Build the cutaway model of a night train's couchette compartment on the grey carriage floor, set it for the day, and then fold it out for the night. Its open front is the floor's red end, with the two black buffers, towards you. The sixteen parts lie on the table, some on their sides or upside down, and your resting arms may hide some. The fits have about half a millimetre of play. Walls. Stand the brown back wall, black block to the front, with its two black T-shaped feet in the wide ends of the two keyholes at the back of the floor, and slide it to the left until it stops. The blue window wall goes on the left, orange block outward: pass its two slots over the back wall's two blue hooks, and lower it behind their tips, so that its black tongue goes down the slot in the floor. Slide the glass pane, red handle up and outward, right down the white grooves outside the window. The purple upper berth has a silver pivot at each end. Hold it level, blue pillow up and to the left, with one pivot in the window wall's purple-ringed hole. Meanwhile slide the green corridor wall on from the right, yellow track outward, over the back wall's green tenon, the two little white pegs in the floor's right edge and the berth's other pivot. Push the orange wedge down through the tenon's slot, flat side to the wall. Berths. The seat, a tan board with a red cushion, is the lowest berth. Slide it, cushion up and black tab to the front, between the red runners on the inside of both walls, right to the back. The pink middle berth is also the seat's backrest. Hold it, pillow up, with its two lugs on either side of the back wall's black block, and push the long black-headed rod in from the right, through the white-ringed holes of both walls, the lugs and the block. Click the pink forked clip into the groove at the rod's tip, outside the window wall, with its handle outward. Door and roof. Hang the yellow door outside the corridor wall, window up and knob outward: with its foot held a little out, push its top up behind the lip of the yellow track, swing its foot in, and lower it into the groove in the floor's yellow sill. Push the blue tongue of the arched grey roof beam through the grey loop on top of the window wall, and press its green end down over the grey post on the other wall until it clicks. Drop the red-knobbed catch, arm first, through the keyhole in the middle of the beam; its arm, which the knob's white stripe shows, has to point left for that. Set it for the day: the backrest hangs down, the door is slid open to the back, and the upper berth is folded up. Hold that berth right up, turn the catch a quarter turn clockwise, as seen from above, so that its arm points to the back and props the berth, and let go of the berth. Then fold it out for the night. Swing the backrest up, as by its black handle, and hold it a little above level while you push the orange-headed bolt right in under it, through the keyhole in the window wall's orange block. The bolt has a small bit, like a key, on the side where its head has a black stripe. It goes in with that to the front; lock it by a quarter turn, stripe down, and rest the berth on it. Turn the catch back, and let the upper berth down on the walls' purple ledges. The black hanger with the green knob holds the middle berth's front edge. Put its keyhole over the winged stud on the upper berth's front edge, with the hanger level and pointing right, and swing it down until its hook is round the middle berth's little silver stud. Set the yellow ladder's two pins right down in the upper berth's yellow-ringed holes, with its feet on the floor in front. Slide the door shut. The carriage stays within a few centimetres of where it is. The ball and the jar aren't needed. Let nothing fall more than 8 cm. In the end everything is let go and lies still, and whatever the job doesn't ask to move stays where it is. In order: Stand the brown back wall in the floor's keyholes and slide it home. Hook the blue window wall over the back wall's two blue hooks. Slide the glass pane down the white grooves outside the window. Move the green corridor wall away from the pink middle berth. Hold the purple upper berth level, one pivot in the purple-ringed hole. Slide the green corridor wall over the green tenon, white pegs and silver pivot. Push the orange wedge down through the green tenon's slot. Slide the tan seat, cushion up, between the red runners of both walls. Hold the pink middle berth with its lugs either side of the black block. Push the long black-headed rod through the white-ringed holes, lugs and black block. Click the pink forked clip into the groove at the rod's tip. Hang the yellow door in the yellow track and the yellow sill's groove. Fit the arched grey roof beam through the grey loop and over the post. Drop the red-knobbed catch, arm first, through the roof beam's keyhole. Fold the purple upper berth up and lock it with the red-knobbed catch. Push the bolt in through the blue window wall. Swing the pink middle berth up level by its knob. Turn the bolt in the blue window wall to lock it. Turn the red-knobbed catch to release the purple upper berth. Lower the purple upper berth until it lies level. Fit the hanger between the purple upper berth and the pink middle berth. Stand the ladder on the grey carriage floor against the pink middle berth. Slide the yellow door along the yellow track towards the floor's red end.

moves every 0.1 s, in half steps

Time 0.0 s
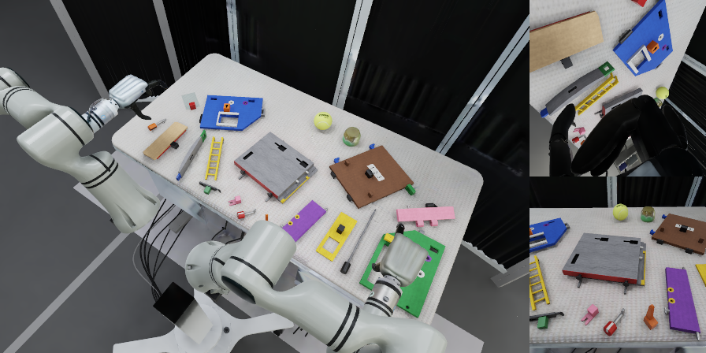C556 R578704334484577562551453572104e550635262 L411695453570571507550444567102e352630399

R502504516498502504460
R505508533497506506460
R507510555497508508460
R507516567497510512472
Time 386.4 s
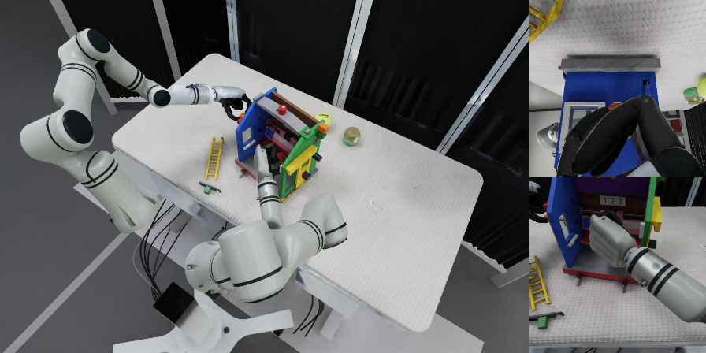C556 R514714415568550554442492581035e534665331 L481712453557563447569499572018e396622423

L509500491
L507500493
L507500495
L504500496
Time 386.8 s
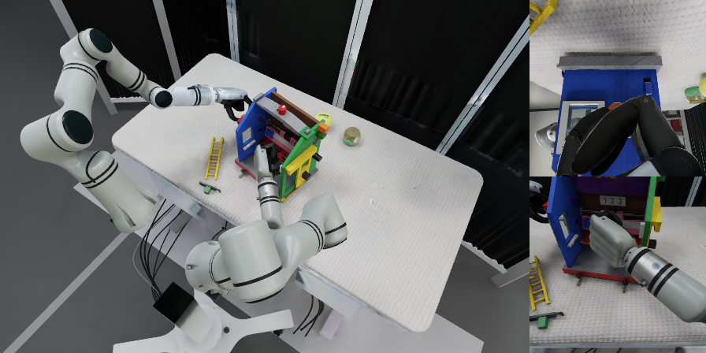C556 R514714415568550554442492581035e534665331 L482712451557563447569499572018e397622423

hold
hold
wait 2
R504510504
R507520507
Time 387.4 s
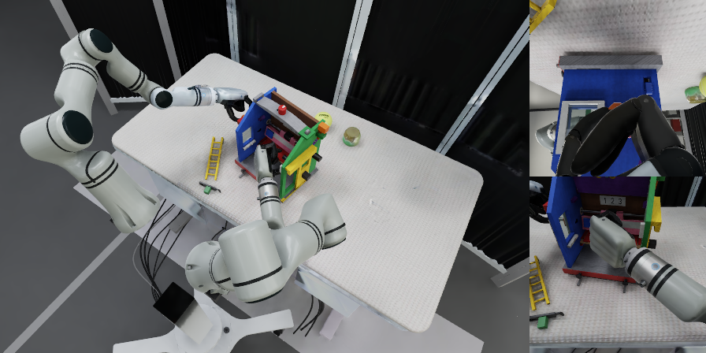C556 R515716416568550554442492581035e533665331 L482712451557563447569499572018e397622423

R510518505500500498500
R508514503
R508512505
R508514505
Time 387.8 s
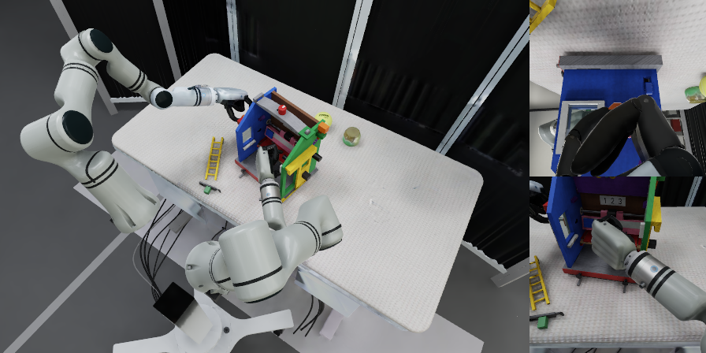C556 R516718417568550554441492581035e531667331 L482712451557563447569499572018e397622423

R506512505
R506512503
R506510503
R506508501
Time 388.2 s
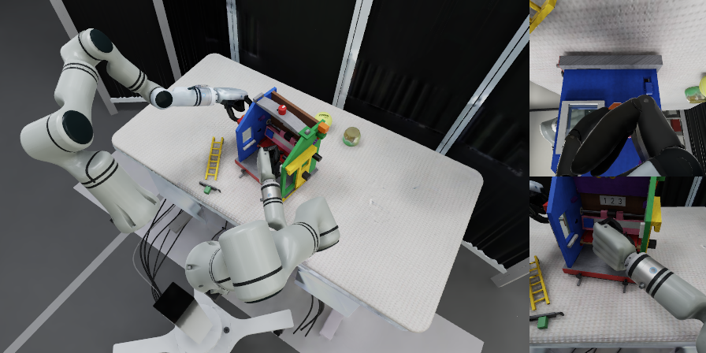C556 R516720418568550554441493581035e530668331 L482712451557563447569499572018e397622423

R504504500
R504502500
hold
R502502500498502500461
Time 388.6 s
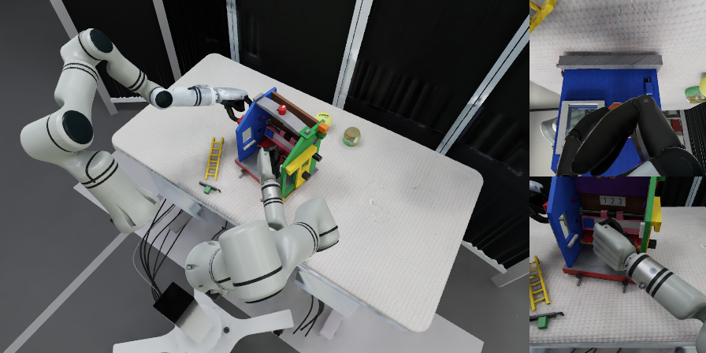C556 R517721418568550554441493581031e530668331 L482712451557563447569499572018e397622423

R502502500500502500461
R502500500500500500479
R502500500500500500479
R502500500500500500479
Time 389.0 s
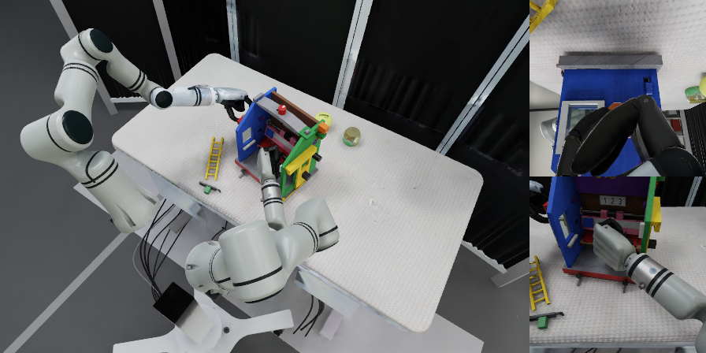C556 R517721418568550554442493581026e530668331 L482712451557563447569499572018e397622423

hold
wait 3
R496494496
R491488489
R487480487
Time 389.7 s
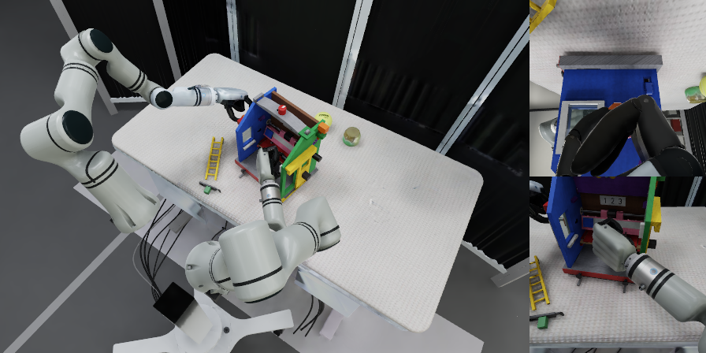C556 R516719416568549554442493581026e531667331 L482712451557563447569499572018e397622423

R487476487
R487474489
R489472491
R491470493
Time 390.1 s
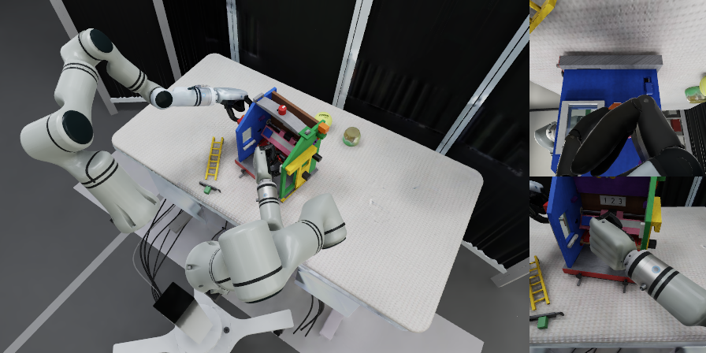C556 R514715414568550553442494581026e534664331 L482712451557563447569499572018e397622423

R492468495
R496468498
R498466498
R500464502
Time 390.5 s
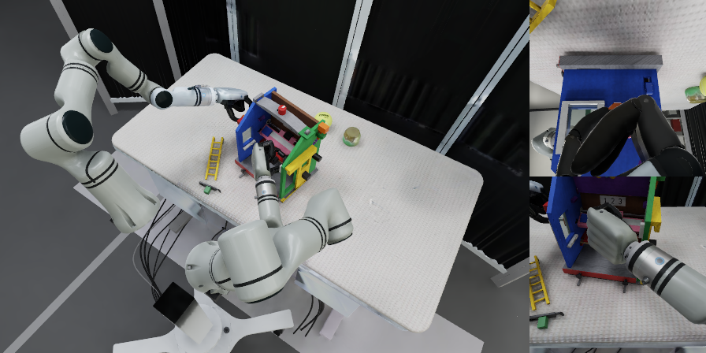C556 R513709413568550553441494581026e536661332 L482712451557563447569499572018e397622423

R502464504
R503464506e516480498
R507464507e517480496
R509470507
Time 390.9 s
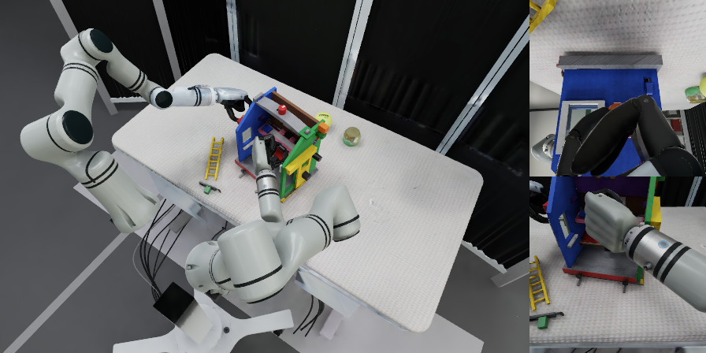C556 R513703414568550554441493581026e539657332 L482712451557563447569499572018e397622423

R509474509
R505484507
R504492502
R502496502
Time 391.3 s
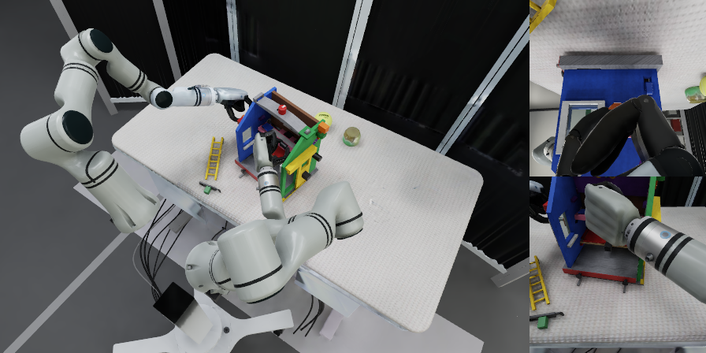C556 R514701415568550554441493581026e540655332 L482712451557563447569499572018e398622423

R502496502
R502496500
R502496500
R502496500
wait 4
L502500498
L505500494
L507500493
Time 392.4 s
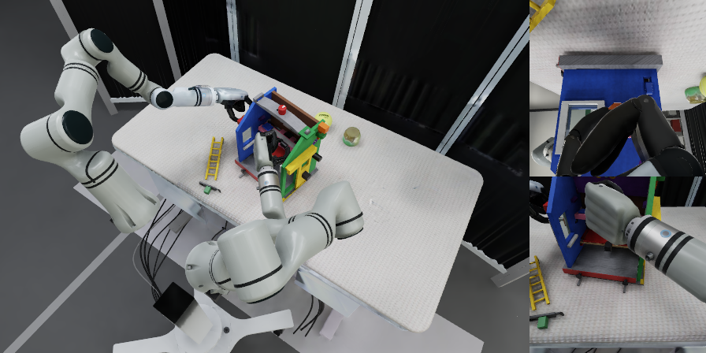C556 R514700415568550554442493581026e540655332 L483712451557563447569499572018e398622423

L507500493
L507500495
L507500495
L507500491
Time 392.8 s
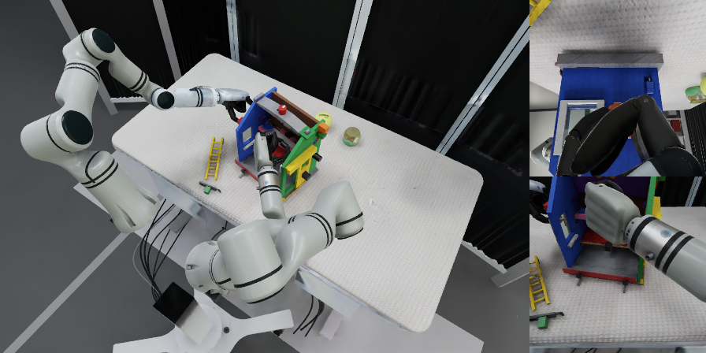C556 R514700415568550554442493581026e540655332 L484712450557563447569499572018e399622423

L500500500
L500500500
hold
hold
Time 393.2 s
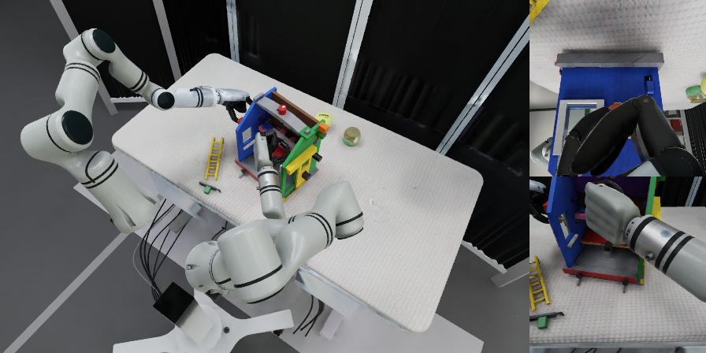C556 R514700415568550554442493581026e540655332 L484712450557563447569499572018e399622423

hold
L500498496
L503496494500502502490
L500498496
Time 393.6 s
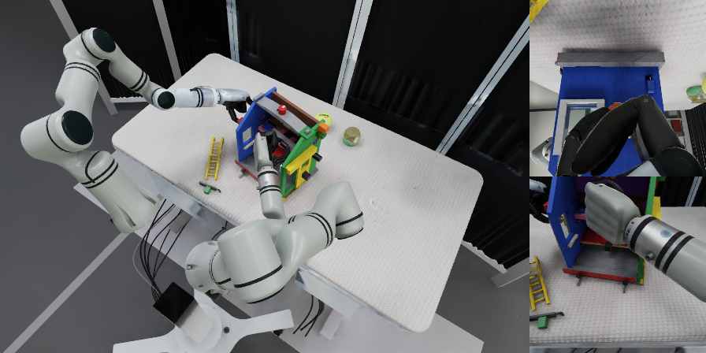C556 R514700415568550554442493581026e540655332 L484712450556563447569499572018e399622423

hold
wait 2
L502500498
L502502498498500502490
L507502495
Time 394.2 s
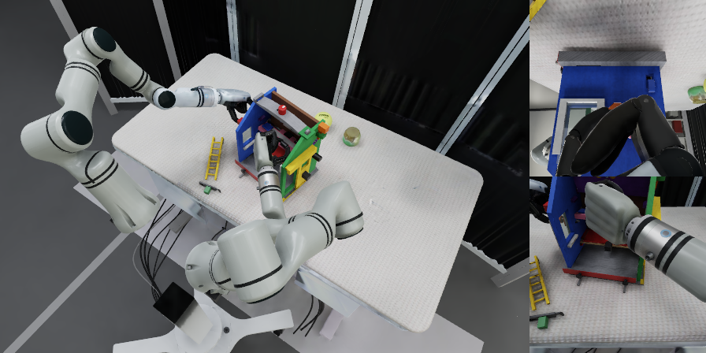C556 R514700415568550554442493581026e540655332 L484712449556563446570500572018e400621423

L509502493
L511500491
L511500491
L509500493
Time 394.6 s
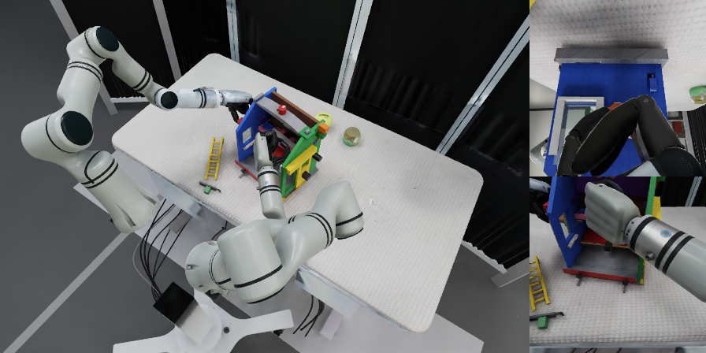C556 R514700415568550554442493581026e540655332 L486712447555564446570500572018e402621423

L509500493
L506500497
L504502498
L504502496
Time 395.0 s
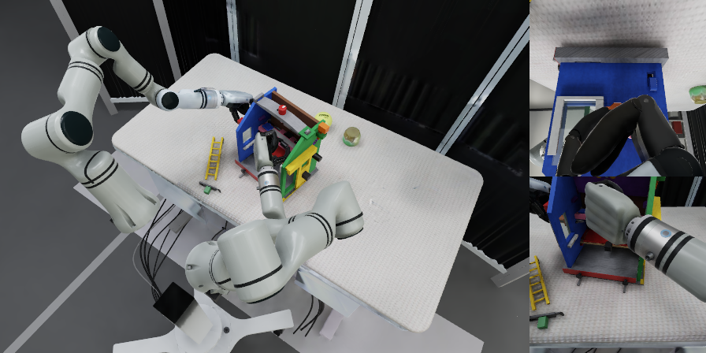C556 R514700415568550554442493581026e540655332 L487712447555564446569500572018e402620423

L502500496
L500500500
hold
hold
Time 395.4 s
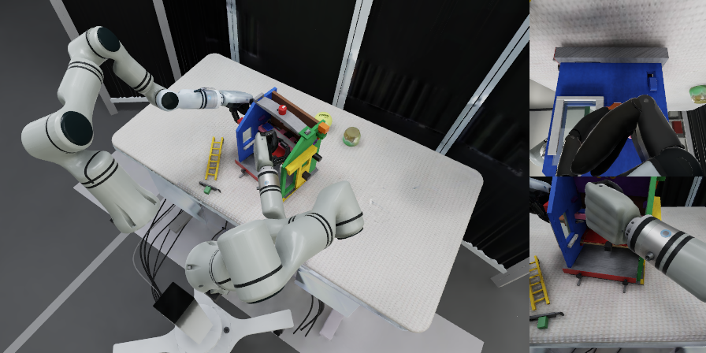C556 R514700415568550554442493581026e540655332 L486712447555564446570500572018e402621423

hold
hold
L500500500507500493490
L500500500516500483490
L500502500520500478490
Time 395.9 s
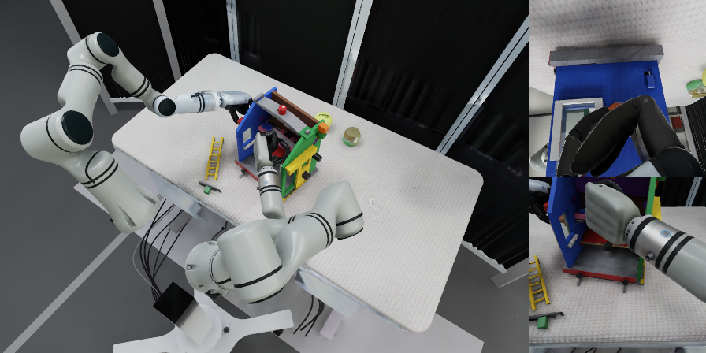C556 R514700415568550554442493581026e540655332 L487712447560563450570490571018e400626423

L502502500523500474490
L502502500525500474490
L500500498527498475490
L500500498527498475490
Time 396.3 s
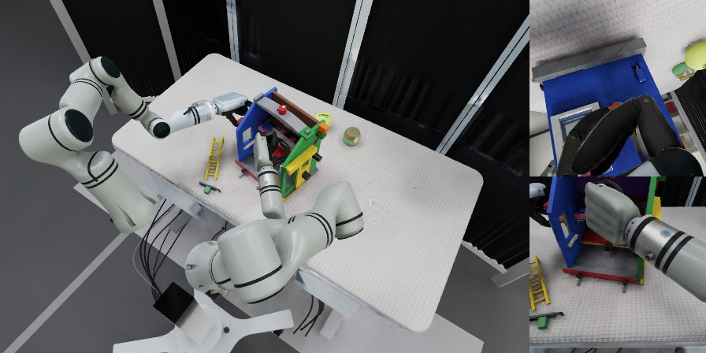C556 R514700415568550554442493581026e540655332 L487712447571559462565465567018e396642420

L500500500527500475490
L500502500527500475490
L500502498527500475490
L500500498527500475490
